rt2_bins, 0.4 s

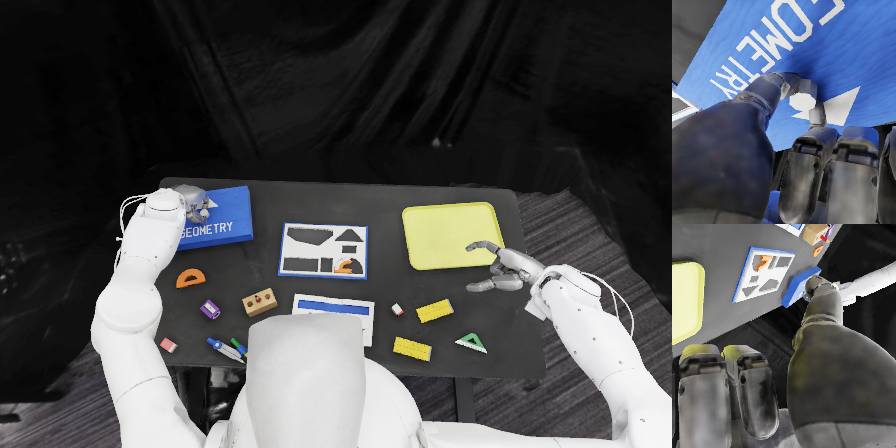R 388 -369 214, -3 72 -69, -95 20 25, 96, tips -59 -45 200, -61 -157 197, -22 -77 99, -3 -78 93, 16 -85 82. L 631 366 73, 0 0 -100, 99 16 0, 20, tips -46 78 196, -47 106 195, -28 75 100, -8 77 94, 9 86 86. Camera 78 -28 1154, 43 -1 -90, -1 -100 0

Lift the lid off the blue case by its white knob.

0 128 128 128 128 128 128 0 128 128 128 128 128 128 128 128 128 128 128 128 128 128 128 128 129 124 128 128 128 224 128 128 128 128 128 128 128 128 128 128 128 128 128 128 128
